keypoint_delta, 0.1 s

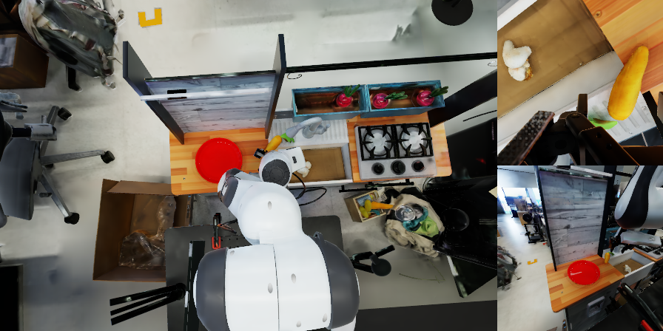R 98 1009 175, 8 95 29, -89 -6 46, 59. Camera 1118, 0 99 14, 100 0 0

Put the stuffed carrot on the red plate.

R472524527506497500525496514
